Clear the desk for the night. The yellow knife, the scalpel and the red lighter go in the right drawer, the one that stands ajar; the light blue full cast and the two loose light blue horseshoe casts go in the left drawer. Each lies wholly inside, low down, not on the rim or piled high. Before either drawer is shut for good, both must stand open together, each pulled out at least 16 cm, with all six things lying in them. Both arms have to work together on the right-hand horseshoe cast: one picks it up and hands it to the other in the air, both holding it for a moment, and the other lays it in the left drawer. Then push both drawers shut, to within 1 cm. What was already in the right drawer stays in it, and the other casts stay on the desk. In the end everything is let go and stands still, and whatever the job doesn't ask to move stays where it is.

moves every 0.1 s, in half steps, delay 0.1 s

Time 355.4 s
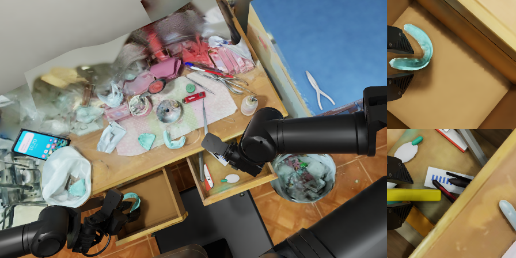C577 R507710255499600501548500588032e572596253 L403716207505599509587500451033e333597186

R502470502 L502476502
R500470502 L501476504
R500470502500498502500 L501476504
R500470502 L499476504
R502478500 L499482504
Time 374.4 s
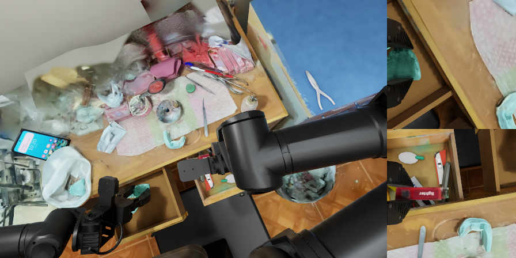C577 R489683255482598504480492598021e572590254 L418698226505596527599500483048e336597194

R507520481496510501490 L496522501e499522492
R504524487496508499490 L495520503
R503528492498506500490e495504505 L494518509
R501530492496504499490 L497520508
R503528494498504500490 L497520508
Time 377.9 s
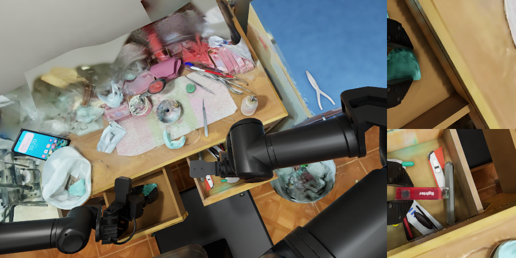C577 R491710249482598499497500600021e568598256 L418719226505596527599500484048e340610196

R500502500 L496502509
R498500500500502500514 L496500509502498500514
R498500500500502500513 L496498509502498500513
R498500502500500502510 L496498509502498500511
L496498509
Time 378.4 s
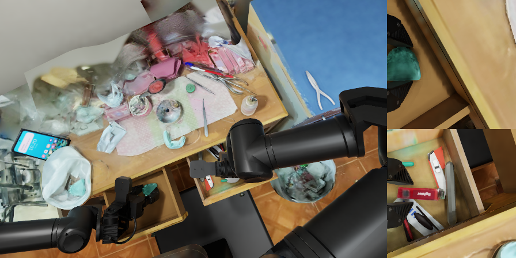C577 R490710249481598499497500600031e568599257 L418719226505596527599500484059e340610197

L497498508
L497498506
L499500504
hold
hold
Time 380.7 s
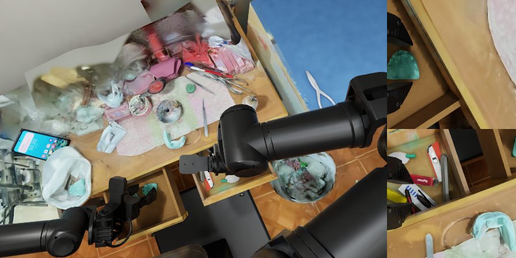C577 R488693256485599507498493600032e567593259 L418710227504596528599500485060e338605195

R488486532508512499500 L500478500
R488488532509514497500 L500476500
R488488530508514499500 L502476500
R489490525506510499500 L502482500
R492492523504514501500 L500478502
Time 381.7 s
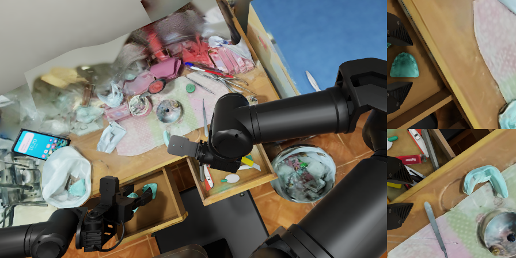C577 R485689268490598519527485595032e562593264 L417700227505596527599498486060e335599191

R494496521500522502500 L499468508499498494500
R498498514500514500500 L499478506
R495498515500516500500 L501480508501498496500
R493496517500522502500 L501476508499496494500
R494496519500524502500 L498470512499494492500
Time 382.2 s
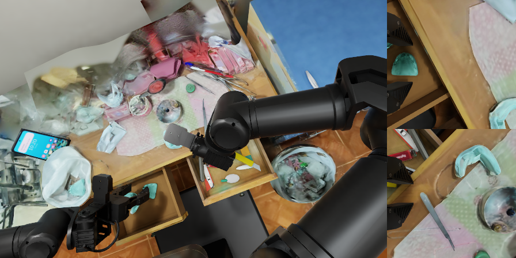C577 R483688272492598520544485589032e561593264 L417694229509596526599494489060e334595188

R494498519498526502500 L498470514498494489500
R494498521498530502500 L497472516498494489500
R495496517500522502500 L495480515501496492500
R493496517498524502500 L495482515499494492500
R492496523497534504500 L495480517498492489500
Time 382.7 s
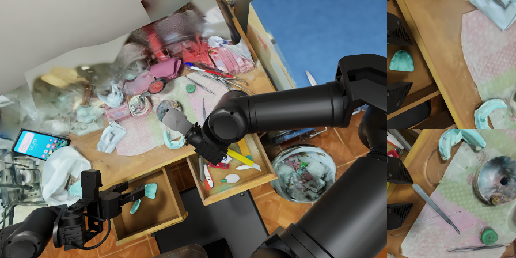C577 R482687276495598519564488576032e561593265 L417688231516596525599485494060e332592182

R493496517500522502500 L495484515501496494500
R496498513498520502496 L494486513499496494496
R493496519497528504500 L498484514498494489500
R495496517498520502500 L495488517499494492500
R496496513498518502500 L496490513499496494500
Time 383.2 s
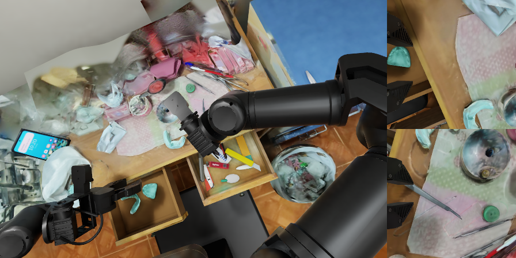C577 R481686280497598518579492560029e560594265 L416685235522594525597477499057e331590177

R493496517497524504500 L496488513499496492500
R493496515497524504500 L494488513499494492500
R495498515500522502500 L494490511499494494500
R496498513500520502500 L496490511499496494500
R494498511498518502500 L498488512499496492500
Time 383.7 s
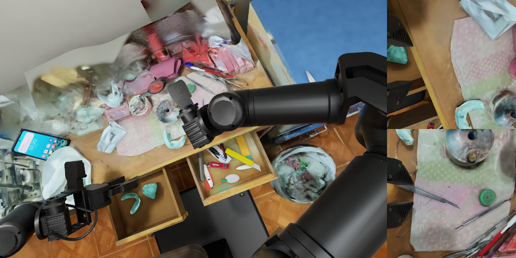C577 R480685284498598517590495542029e560594265 L415682237528593524596471503057e330589175

R494496511498516502500e493492507 L496490511499496494500
R494496511498514502500e495490505 L496492509499496496500
R496498509500512502500 L497492508499496496500
R496498509500512502500 L497492508499498494500
R499498506498512500500 L499494508
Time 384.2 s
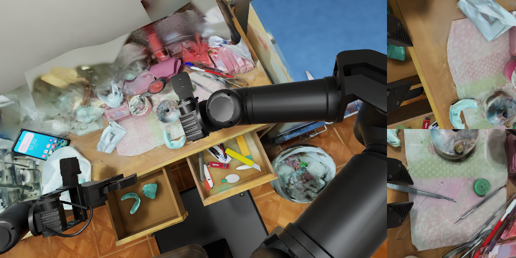C577 R479685286498599516595497530029e559594266 L415680239532592524594466506057e330589173

R499498506498510500500 L497494508501496496500
R495498507500508502500 L499494504
R497500506500508502500 L499494504
R497500504500508500495 L499494504498498498495
R497498506498506500495 L499496504499498496495
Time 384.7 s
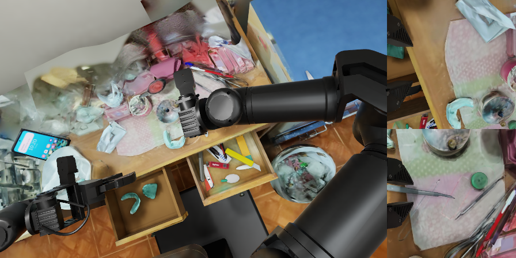C577 R479685288499599515598498522028e559594266 L414679240533591524593464508056e330589172

R495498505498506502500 L499496506
R497496508500506502500 L497496506
R497498506500508500500 L499494504500498498500
R497498506500508500500 L499494504499498496500
R495498503500506502500e495490505 L499494504
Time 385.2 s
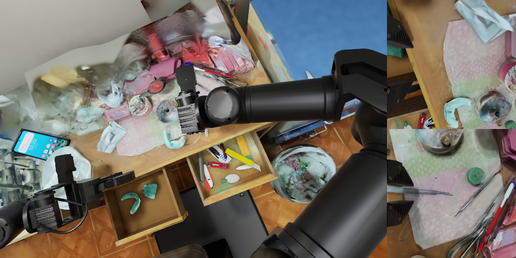C577 R478685289499599514599499516025e558594267 L414678241535591524592462509052e330589171

R497498506500506502500e495488505 L497496506500498498500
R497498504500506500500 L499496504501498496500
R495498503498506500500 L499496504
L499496504
R499498504 L500496502
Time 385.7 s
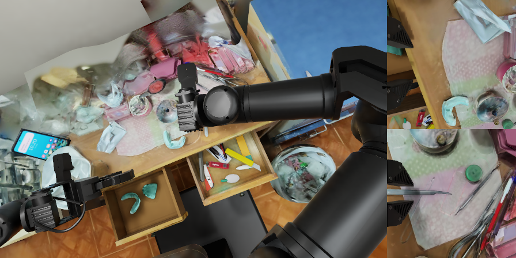C577 R478685289499599513599500511025e557593267 L414678242537590524591460510052e330589171

R497498504
R498498502
hold
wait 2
R500506502
R499514504500502500500
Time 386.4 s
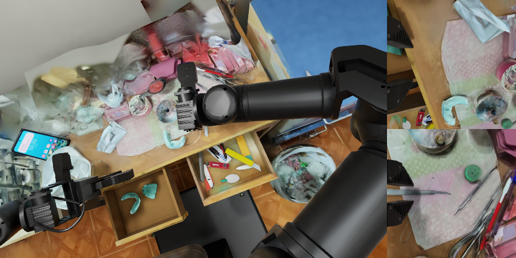C577 R478684290499599514599500511025e557593268 L414677242537590524591460510052e330589171

R499518504
R500520500
R500518500
R500516500
R502516500
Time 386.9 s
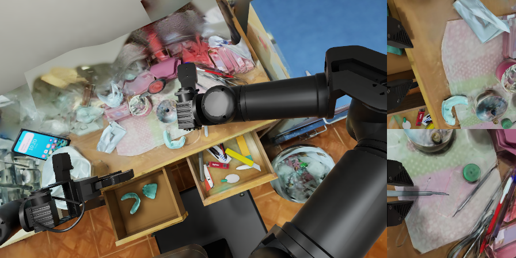C577 R477688291499599514600500510025e556594268 L414677242537590524591460510052e330589171

R502514500500500500500
R502514500
R500512500
R502512498
R502510498
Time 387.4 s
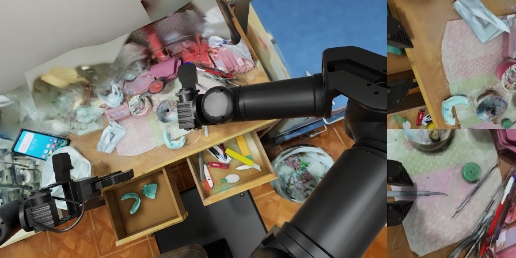C577 R477690291499599514600500510025e555594269 L414677242537590524591460510052e330589171

R502510498
R500510500500502500500
R500510500
R500510498
R502510498
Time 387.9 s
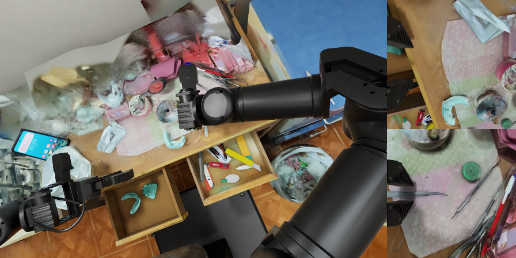C577 R477691292499599514600500509025e555595269 L414677242537590524591460510052e330589171

R502508498
R502508498
R500510498
R502510498
R502510498
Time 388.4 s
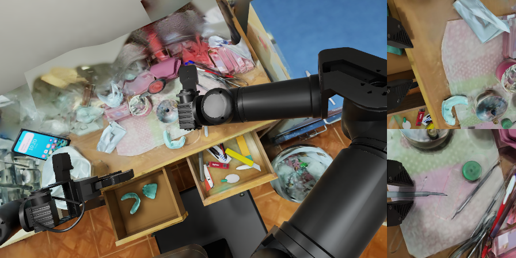C577 R477692292499599514600500509025e554595269 L414677242537590524591460510052e330589171

R502510498
R502508498
R502504498
R502504498
R500504498
R500504498
hold
R502502500500500500475
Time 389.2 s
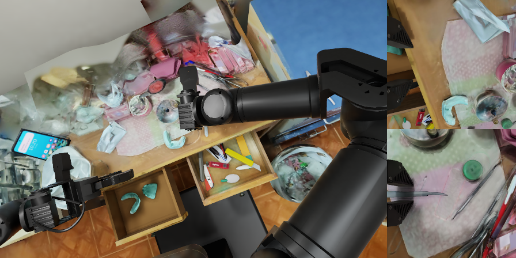C577 R477693292499599514600500509025e554596269 L414677242537590524591460510052e330589171

R502502500500500500475
R504502499500500500484
R505502497500500500491
R505502497500500500491
R503502496500500500491
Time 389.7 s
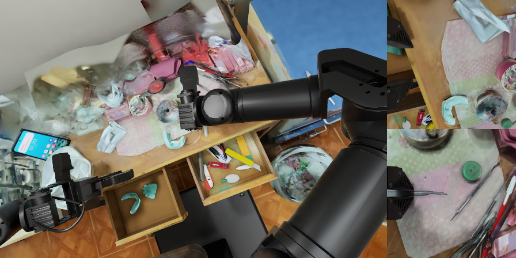C577 R477693292498599515600500509010e555595269 L414677242537590524591460510052e330589171

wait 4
R503492492496498499491
R506480487494496501490
R504472491493496503490
R499466496495496503490
R496466499497496504490
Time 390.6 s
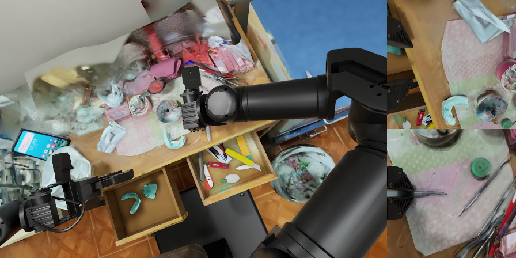C577 R479691288498600508599501512010e557594267 L414677242537590524591460510052e330589171

R499472494497492506490
R502478486495488507490
R503482482493486507490
R505482485493486507490
R504484489495490507490
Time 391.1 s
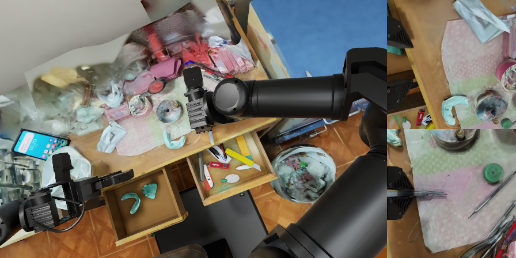C577 R482687282494600500597505522010e561592264 L414677242537590524591460510052e330589171

R504486491495490507490
R503486484495488507490
R504488487495488507490
R505488483493486507490
R504488489495490505490
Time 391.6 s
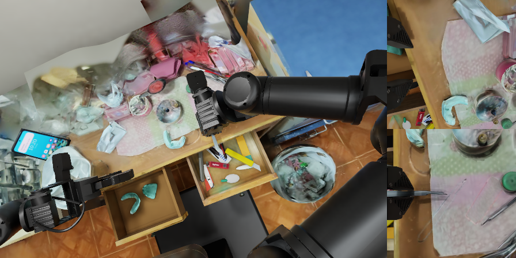C577 R484686276490599491594512532010e565591262 L414677242537590524591460510052e330589171

R504490491497488506490
R505490485495486507490
R509490485495484507490
R509490485495484507490
R503492494497490506490
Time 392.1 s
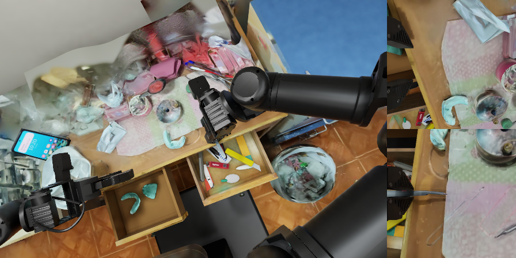C577 R487685269487598483588519543010e567591260 L414677242537590524591460510052e330589171

R503492494499488504490
R506492487499484506490
R507492483499482508490
R504492487499482506490
R502490486501480506490
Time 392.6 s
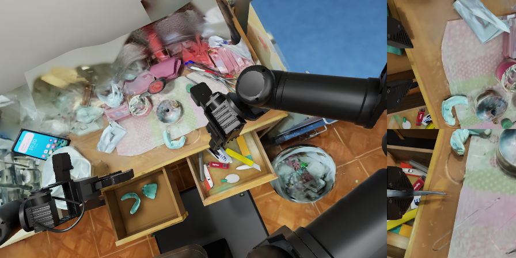C577 R490685264487597478581524554010e568591258 L414677242537590524591460510052e330589171

R504492487501478508490
R505492483501476508490
R501492492501484506490
R500492490503482507490
R505492485504476509490
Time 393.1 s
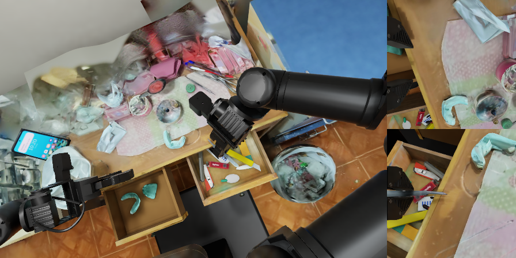C577 R493685259486596475568528568010e569590258 L414677242537590524591460510052e330589171

R506492481503474509490
R507494483505474507490
R505494483506470509490
R503492484504476509490
R504494487505476507490
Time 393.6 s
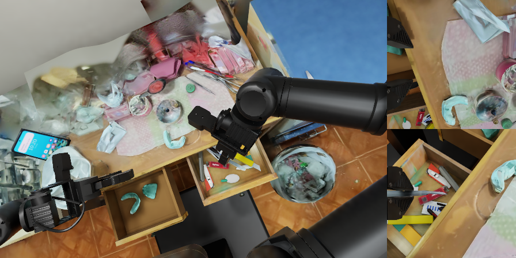C577 R495685253486595473548530582010e571590256 L414677242537590524591460510052e330589171

R507498483506470509490
R502496486507476507490
R502498486507476507490
R505504485506470509490
R505502485505476507490
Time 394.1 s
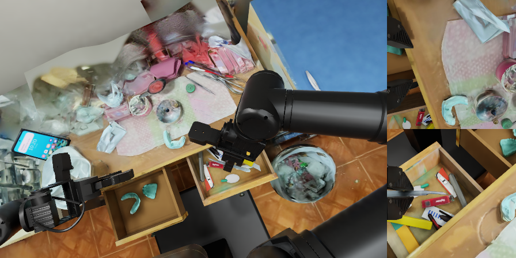C577 R498686248487596474525529592010e573590253 L414677242537590524591460510052e330589171

R502506488505480507490
R504514491507480507490
R505516485505478507490
R503512484503482505490
R499516492503490505490
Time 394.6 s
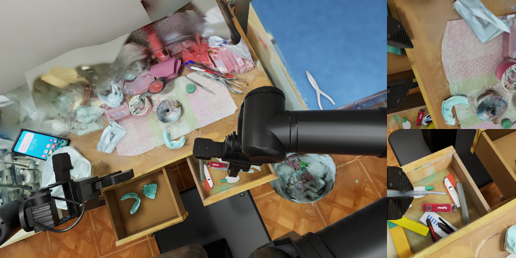C577 R500690244487596475507526596010e575590249 L414677242537590524591460510052e330589171

R497522495501494504490
R499524494500496502490
R499526496502494502490
R498526500502494502490
R499526496502494502490
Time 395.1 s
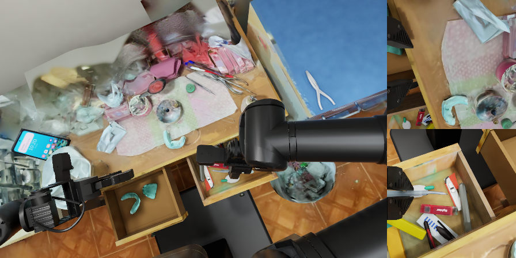C577 R501697243486596475502525597010e576592249 L414677242537590524591460510052e330589171

R496526499502494502490
R496518497
R496518501
R495520505
R495520507
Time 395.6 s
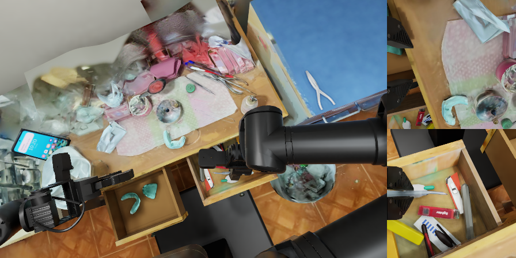C577 R501703242486596475499525597010e575594249 L414677242537590524591460510052e330589171

R495518507
R495516507
R495514507
R495512507
R495512507
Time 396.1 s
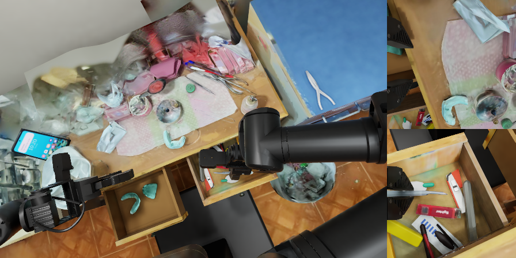C577 R501707242486596475499525597010e574595251 L414677242537590524591460510052e330589171

R495510507
R495510507
R493508507502498500490
R493506507
R495506507
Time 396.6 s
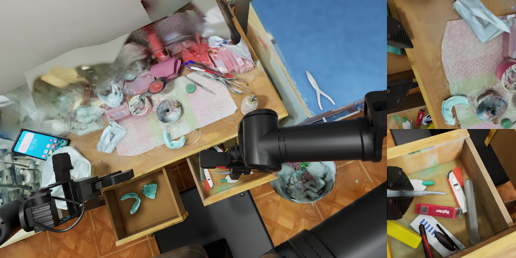C577 R501710242487596475499525597010e573596252 L414677242537590524591460510052e330589171

R495506507
R493504507
R492502509
R494502509
R494504509
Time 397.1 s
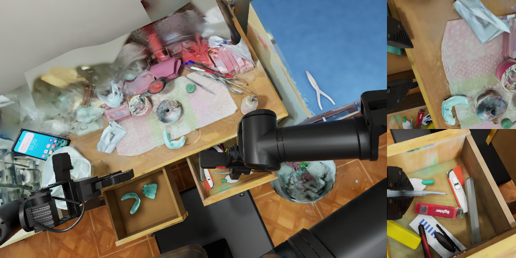C577 R501712242487596475499525597010e572597253 L414677242537590524591460510052e330589171

R493504507
R493502505
R493502507
R492502509
R492502509
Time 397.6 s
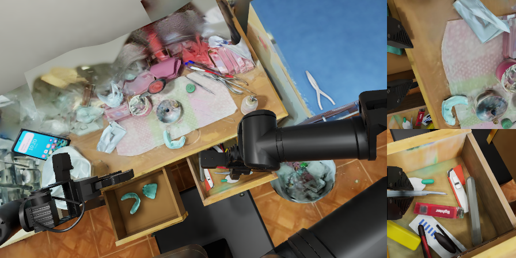C577 R501713241487596475499525597010e572597253 L414677242537590524591460510052e330589171

R492504509
R494504509
R494502509
R493500507502498502514
R493498507502498502513
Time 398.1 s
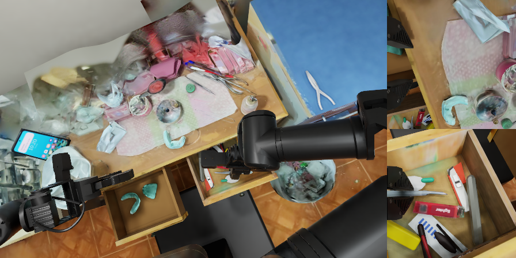C577 R501714242487596475498525597011e572597253 L414677242537590524591460510052e330589171

R493498507502500502510
R493498507
R495498507
R497498506
R497498504
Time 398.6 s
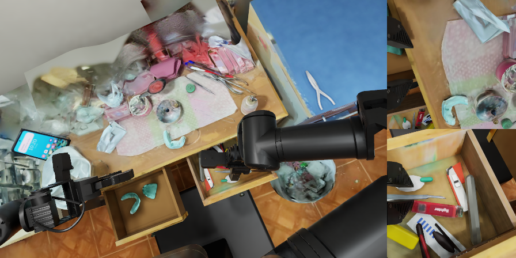C577 R500714242486596475498525597021e571597253 L414677242537590524591460510052e330589171

R497498504e497494508
Re497494508
hold
hold
hold
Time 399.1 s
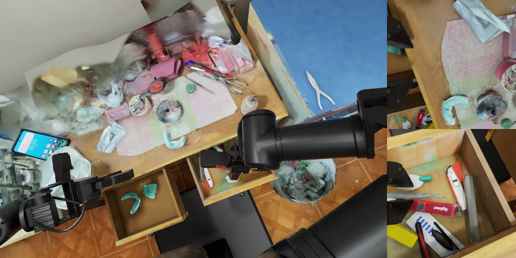C577 R500714242486596476498524597021e571597254 L414677242537590524591460510052e330589171

hold
hold
hold
hold
R500488498
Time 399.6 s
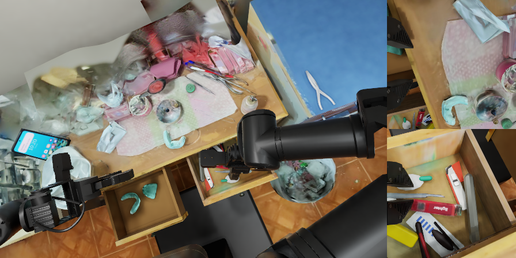C577 R500714243486596476498524597021e571596254 L414677242537590524591460510052e330589171

R500476498
R500470500
R499468504
R500468502
R498468502
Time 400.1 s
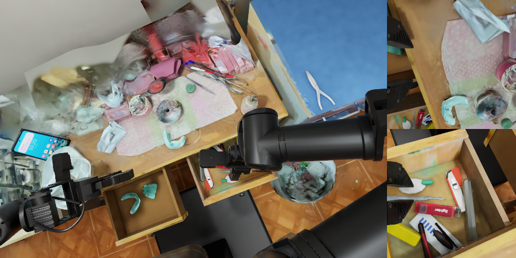C577 R500707242486596476498524597021e573594252 L414677242537590524591460510052e330589171

R498468502
R500472502
R497472504502498500500
R493470505500496502500
R491468506499494504500
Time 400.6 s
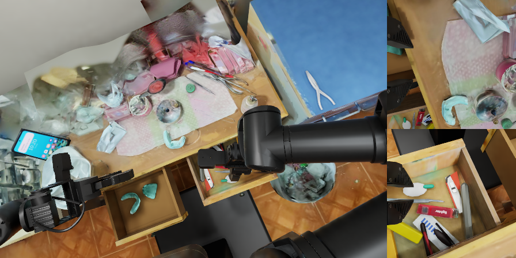C577 R500700242486596475497525597021e575593250 L414677242537590524591460510052e330589171

R494470511
R492470509502496502500
R495478505
R490484508501492504513
R483484513499488506513
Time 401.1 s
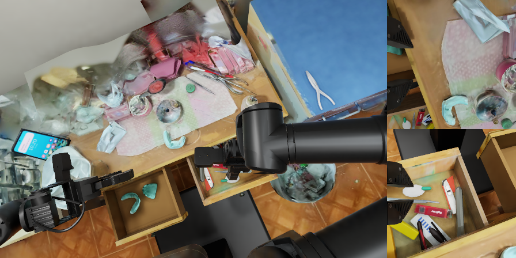C577 R498695244485595474491525596024e576591249 L414677242537590524591460510052e330589171

R479482516499488508510
R479482516501488508500
R481484515501490508500
R481486515499488508510
R480490519499486508509
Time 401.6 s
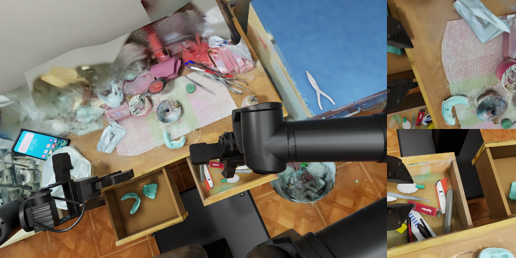C577 R493690247481594470479526594036e575591250 L414677242537590524591460510052e330589171

R478492520499484508507
R477492514499484508500
R486494510499490506500
R486494512499490506510
R481494515499488506510
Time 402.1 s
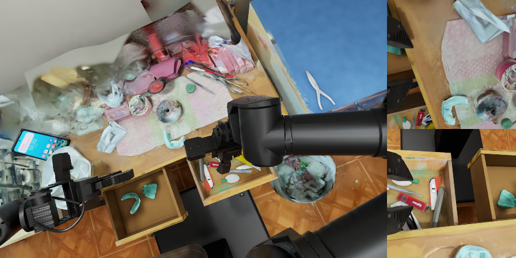C577 R488688251479592467466525591045e574591252 L414677242537590524591460510052e330589171

R479492516499486508508
R479492516499484508500
R486496512499490506500
R486494512499490506510
R483492513499486506510
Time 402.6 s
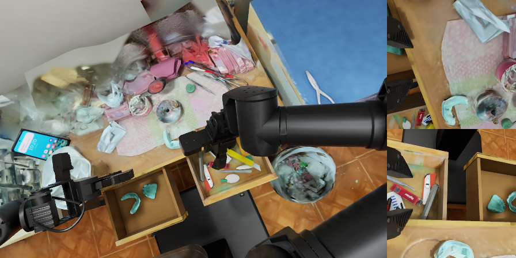C577 R483686254477590463454523586054e572591254 L414677242537590524591460510052e330589171

R479492516499484508507
R477492516499484508500
R485496514499490504500
R485494514499490506510
R481492517499486508510
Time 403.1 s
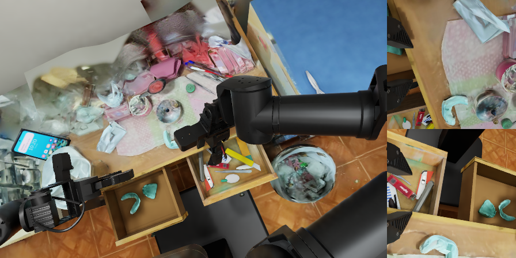C577 R478685257476588459442521579063e568591258 L414677242537590524591460510052e330589171

R478492520499486508508
R478492518499484508500
R485494514499490506500
R485494514499490506509
R481492513499486506509
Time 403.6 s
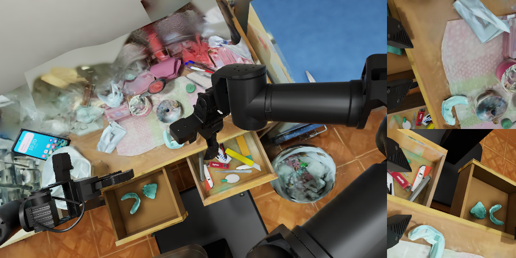C577 R473683261475585454432518571073e564591262 L414677242537590524591460510052e330589171

R478492518499484508507
R477492516499484508500
R485498514499490504500
R484496511499490506510
R481492515499486508510
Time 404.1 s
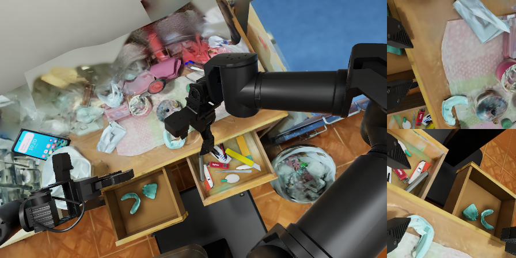C577 R468681264475583450423514562081e559592266 L414677242537590524591460510052e330589171

R478492518499484508508
R478492518499486508500
R486496512499490506500
R486496512499490506510
R481494513499486506510
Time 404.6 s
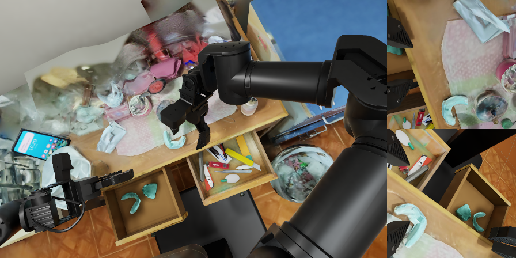C577 R463679267476581446415509552090e553593270 L414677242537590524591460510052e330589171

R477492516499484508508
R475492516499486508500
R483496513499490506500
R484498511499490506508
R483500513499490506508
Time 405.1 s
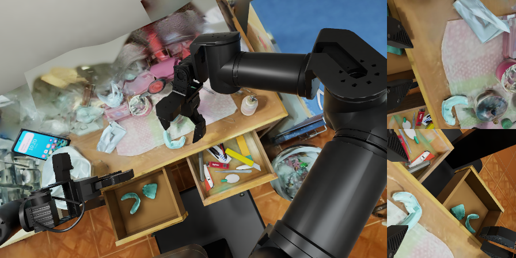C577 R458677271478579443409504541100e546595274 L414677242537590524591460510052e330589171

R481502513497490506506
R484502511497490504500
R484504511499492504500
R486500508499494504500
R493506505
